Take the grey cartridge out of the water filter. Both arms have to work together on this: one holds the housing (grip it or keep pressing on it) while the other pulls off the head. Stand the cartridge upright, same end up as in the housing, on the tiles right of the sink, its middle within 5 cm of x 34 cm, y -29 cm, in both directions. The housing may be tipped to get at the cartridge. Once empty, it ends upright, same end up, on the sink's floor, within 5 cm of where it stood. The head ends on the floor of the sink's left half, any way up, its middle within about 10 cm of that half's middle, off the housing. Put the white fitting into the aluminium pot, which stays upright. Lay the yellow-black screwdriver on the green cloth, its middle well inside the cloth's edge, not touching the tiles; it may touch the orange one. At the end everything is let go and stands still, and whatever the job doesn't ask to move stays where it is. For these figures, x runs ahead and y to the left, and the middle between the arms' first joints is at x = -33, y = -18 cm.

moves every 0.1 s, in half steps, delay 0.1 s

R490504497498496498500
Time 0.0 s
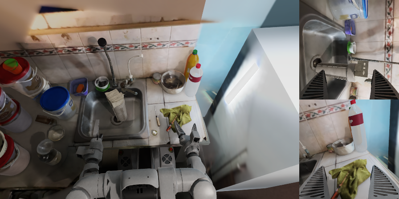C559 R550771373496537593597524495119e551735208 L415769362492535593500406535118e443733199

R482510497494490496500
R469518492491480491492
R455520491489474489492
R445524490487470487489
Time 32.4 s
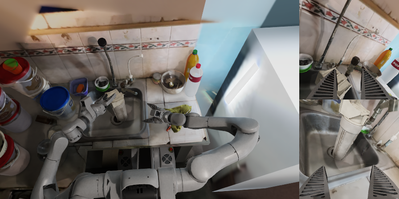C559 R484790399433559546529464589116e607702320 L433743407540533585587458475063e367733259

R466504498497508518500 L511496517503512514500
R474504496497506514500 L505498512501508512500
R474504496497506512500 L505496512503510512500
R470502498499506514500e489514515 L509498515503512514500
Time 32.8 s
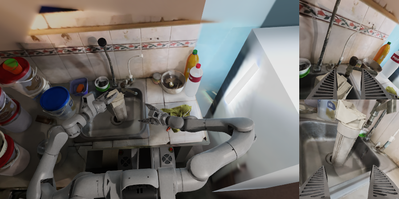C559 R479790400431552549538468587116e606706323 L435743410543535583589466468063e364727265

R466502498499508516500 L509498517503510514500
R466506496497508516500 L509494517503510514500
R472504496497506514500 L507494513503508512500
R474504496497506514500 L505494514503510512500
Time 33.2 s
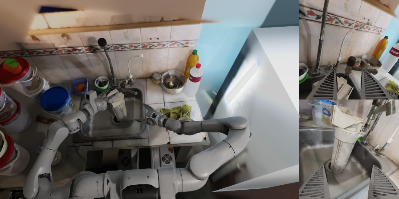C559 R473790401428546553545473585116e603709326 L437743413546538580588475461063e362722270

R470502498497506516500 L509498515503512514500
R466504498497508516500 L505494516503510516500
R468506498499508516500 L507492517505510514500
R474504494499506512500 L503492514503508512500
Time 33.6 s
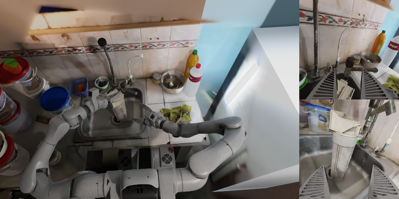C559 R468790402427539557553478582116e601714328 L440743415549541577587483454063e361716275

R472504494497506512500 L503490514503508510500
R470500498499506514500 L505490514503508510500e502502526
R470504496499506516500e482542499 L505492514503508510500e504510526
R472504494497506514500e484540497 L507488513503508508500
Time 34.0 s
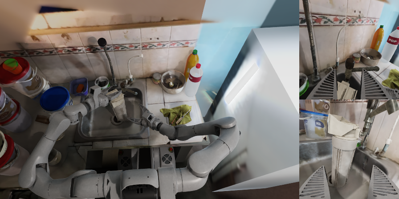C559 R463790402427533560558484580116e597720330 L441743418550544575585491448063e361713280

R477508492497504512500 L505490512503506508500
R480504495497504510500 L501492510503504508500
R482502497499504508500 L499494508502504506500e503508514
R480500497499504508500 L500496506e503514512
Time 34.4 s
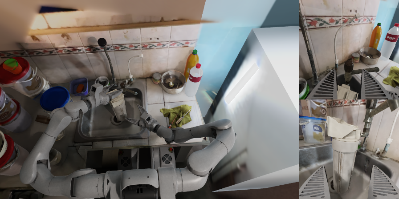C559 R459790402427528563562489577116e594726330 L442742419551545573583496445063e361712283

R482500497499504508500 L504498504500502502500
R482498497499502508500 L502498504502502502500
R484498497499502508500 L500498504502502502500
R486498497499502508500 L502498502500502502500
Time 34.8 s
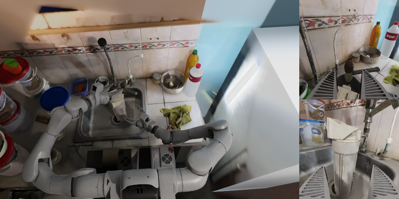C559 R457791402428525564565493576116e592729330 L443742420551546573582498443063e362713285

R486498497500502506500 L502498504500502502500
R486498497502502506500 L500498504502502504500e503510508
R486496497502502506500 L498500504e504512506
R488498497500502506500 L504498500
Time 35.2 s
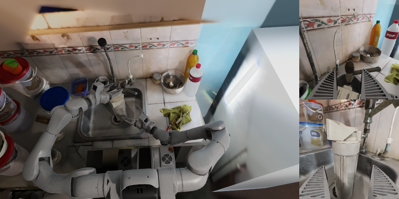C559 R455791402428522566567495574116e589732331 L442742421551547572582500443063e362714287

R488496497500502506500
R488498497500502506500
R488498497500502506500
R488498499500502506500
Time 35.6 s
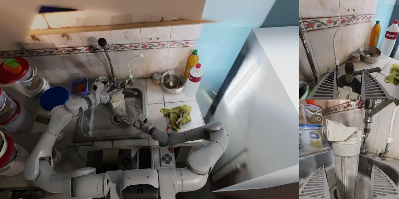C559 R453791402429520567568498573116e588734330 L443741421551547572582500442063e362714287

R486498499502502506500
R490498497
R492498495
R496496498e501510492
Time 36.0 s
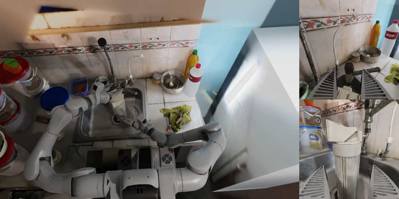C559 R451791403429518568569499572116e586737330 L443741421551547572582500442063e362714287

R498494498e503508492
R498502494
R496500494
R498500496
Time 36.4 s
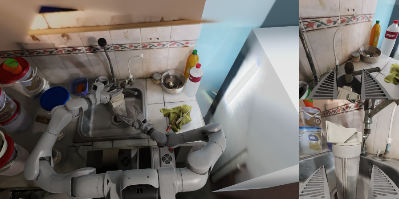C559 R451790403429518568569499572116e586737330 L443741421551547572582500442063e362714287

R498500496
hold
hold
hold
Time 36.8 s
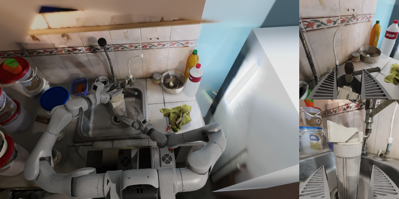C559 R451790402429518568569499572116e586738330 L443741421551547572582500442063e362714287

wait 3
R491502507 L500502502
R483504517 L502502504
R483506517 L502500504
R481508517 L500500506
R479510518 L499504508
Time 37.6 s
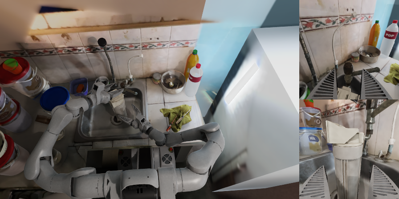C559 R448790405429517568569499573116e583738331 L444742421552547572581500442063e362715288

R478510520 L499504508
R479510518 L499500508
R478510520 L497500508
R483508515 L497500508
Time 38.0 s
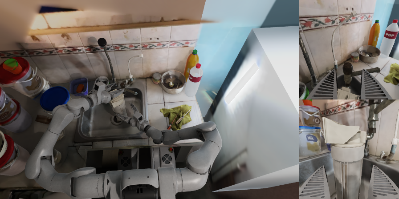C559 R444791409429517568569499573116e579740333 L445743422552547572581500442063e362715289

R483508515 L497502510
R481510519 L497502510
R478510520e476518500 L497502510
R476510520498502502500e476518498 L499502510
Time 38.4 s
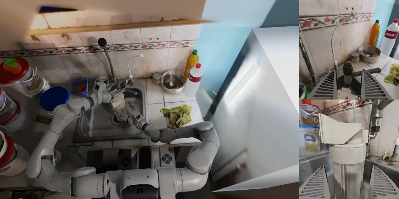C559 R440792412429517568569499573116e575742334 L445743423552547572581500442063e363716290

R479516516 L499502510
R485510511 L497500510
R485504515 L499502512
R481506519 L503504514
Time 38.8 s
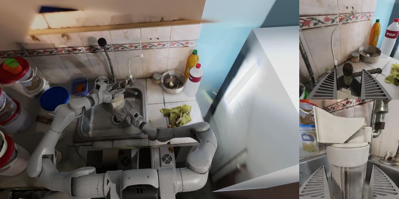C559 R437794416429517568569500572116e571744334 L446744424552547572581500442063e363716291

R479506518 L503504516
R483506513 L507504521
R489506511 L508506523
R493504508 L510504525
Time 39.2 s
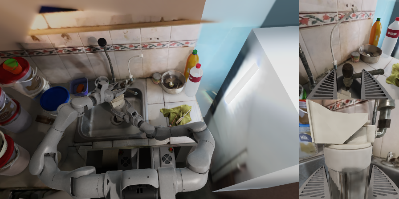C559 R433794419429517568569500572116e568745335 L448747426552547571581500442063e364717294

R498504504 L508504525
R500504502498500500469 L507502521
R502504502498500500469 L503500516
R502502502498500498477 L499498510502500500460
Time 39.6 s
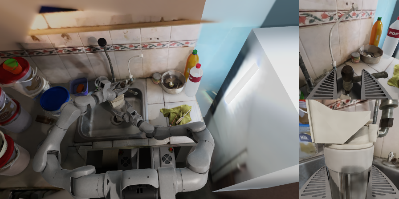C559 R432794419429517568569500572109e567745335 L450748429552547571581500442063e365719297

R502502502498500498477 L497496508500500500460
R502502502500500500477 L498496504500500500473
L498496502500500500490
L498498502500500498490
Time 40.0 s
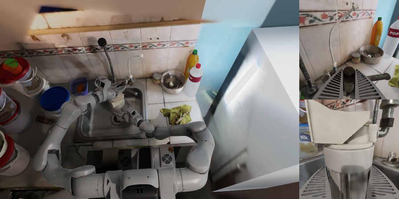C559 R433794419429517568569500573109e567745335 L450748430552547571581500441028e366719298

L498498502500500498490
L498494502
L498490502
L498484502
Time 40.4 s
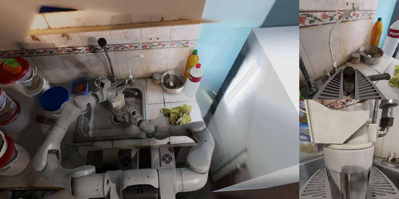C559 R433794419429517568569500572109e567745335 L450748430552547571581500441028e366719298

L500476502
L500470504
L500466504
L500472502
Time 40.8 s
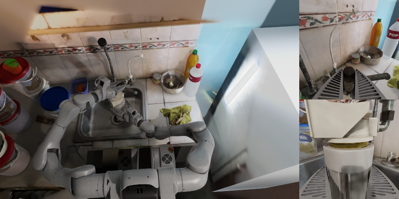C559 R433794419429517568569500572109e567745335 L450745430552547571581500441028e366718299

L498478502
L500484502
L498486504
L498486502
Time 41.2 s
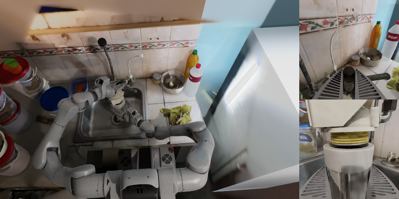C559 R433794419429517568569500572109e567745335 L450741430552547571581500441028e366717300

L498484502
L500484502
L500486502e496480500
L498486502e494478498
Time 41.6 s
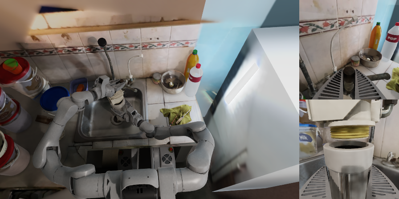C559 R433794419429517568569500572109e567745335 L450739430552547571581499441028e366716300

L492484505
L496484506
L498486504
L498488502
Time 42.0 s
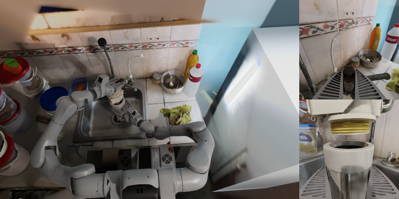C559 R433794419429517568569500572109e567745335 L450737430552547571581500441028e365713300

L500490502
L500488502
L500488502e496480500
L498494502e496482498
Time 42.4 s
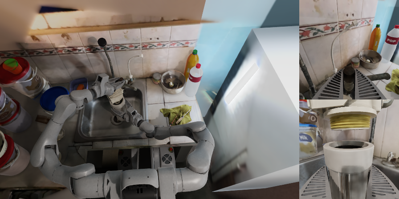C559 R433794419429517568569500572109e567745335 L450735430552547571581499441028e365712301

L494490506
L496494504
L496494504
L498496504
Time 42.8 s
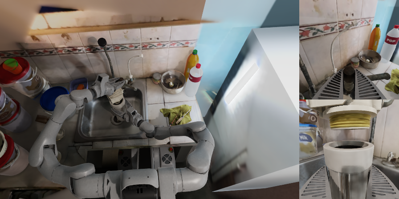C559 R433794419429517568569500572109e567745335 L450735430552547571581500441028e364711301

L498498502
hold
hold
hold
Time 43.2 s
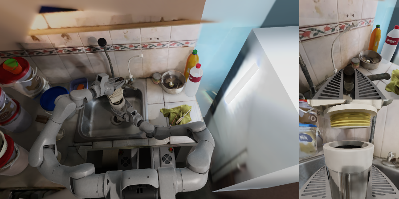C559 R433794419429517568569500572109e567745335 L450734430552547571581500441028e364710300

hold
L488500501500496500490
L476500504500492500490
L472502502500490500490
L486502499
L486504497500496502490
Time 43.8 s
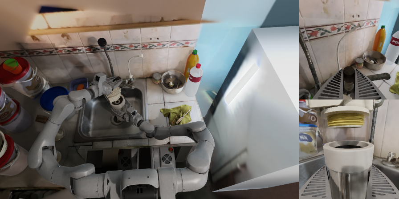C559 R433794419429517568569500572109e567745335 L445734431548547574584500446028e364711299

L480502499500494500490
L474502500500492500490
L474506500498492500490
L474504500498492500490e495490486
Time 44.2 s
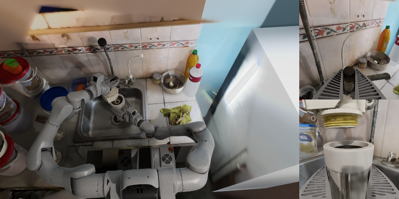C559 R433794419429517568569500572109e567745335 L440734432544546577587500450028e363710296

L472504500500490500490
L476502500500492502490
L480506499500494502490
L476504500500492500490
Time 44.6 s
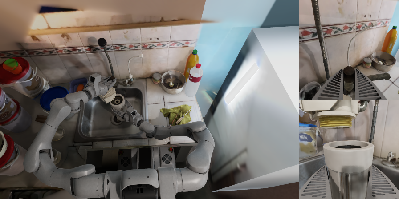C559 R433794419429517568569500572109e567745335 L435734432539547579590500456028e362709294

L472504500500492500490
L474504500498492500490
L474504500498492500490
L472504500500492500490
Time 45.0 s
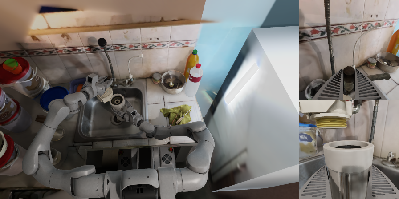C559 R433794419429517568569500572109e567745335 L429734433534546582592500461028e362709292

L470506502500490500490e500514494
L474506500498492500490e502516498
L482508497498494500490
L476508500498492500490
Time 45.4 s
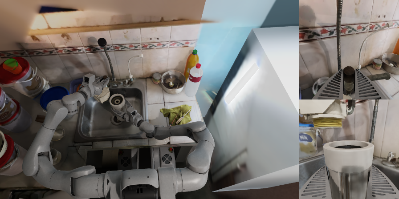C559 R433794419429517568569500572109e567745335 L423733433529546584595500467028e362710290

L474508500498490500490
L474504500500490500490
L472504500500492500490
L476506500498492500490
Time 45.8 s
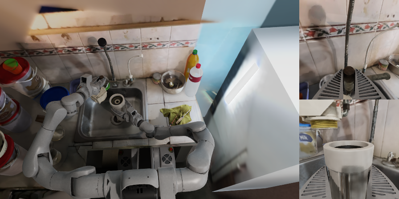C559 R433794419429517568569500572109e567745335 L417734434523546586597500474028e362711289

L472506502498492500490
L476502502500492500490
L476508500500492500490
L478514500500492500490
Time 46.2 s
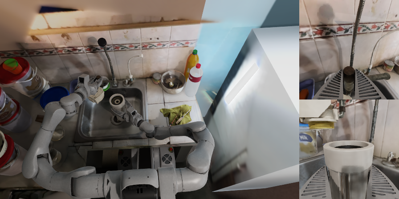C559 R433794419429517568569500572109e567745335 L411734434518547587598500480028e362712288

L480518499500492500490e502520496
L478518500500492500490e504522498
L478522498498492500490
L478522498498490500490
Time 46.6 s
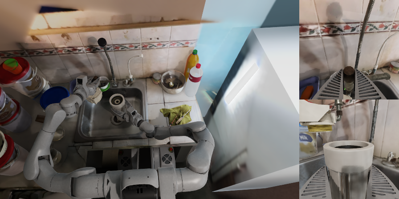C559 R433794419429517568569500572109e567745335 L406737434512546588599500486028e362714287

L482516499500492500490
L492518499500496500490
L490524499500494500490
L488528499500494500490
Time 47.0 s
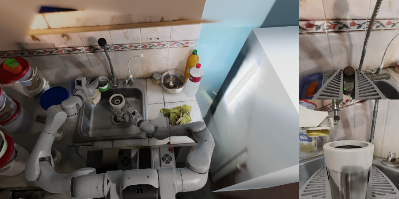C559 R433794419429517568569500572109e567745335 L402740434507547588600500492027e362716286

L490530499500494500490
L490530499500494500490
L490530497500494500490
L490530497498494500490
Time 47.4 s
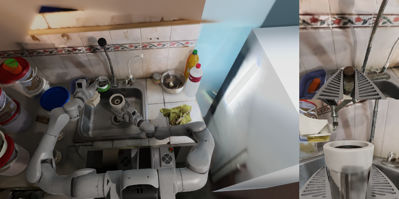C559 R433794419429517568569500572108e567745335 L399746434503546589600500497027e363719285

L494520498
L496520500500496500490
L494526500
L496532498500496500490
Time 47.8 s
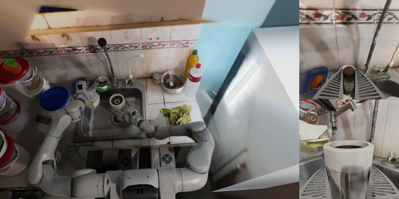C559 R433794419429517568569500572108e567745335 L397750434499547588600500500027e363721284

L498532498
L498532498500496500490
L498532498
L498532498500496500490
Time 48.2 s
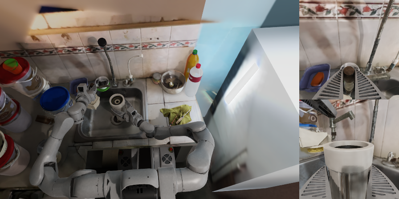C559 R433794419429517568569500572108e567745335 L395756434497547588600500504027e364724283

L498528498
L500530498
L502530500500498500490
L502534498
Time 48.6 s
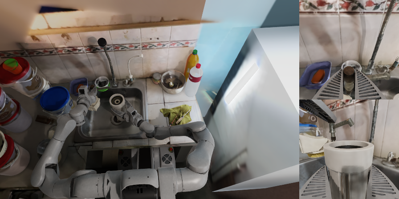C559 R433794419429517568569500572108e567745335 L394761434495546588600501506027e365726282

L498532500
L500534500
L502536498498500498490
L502534498
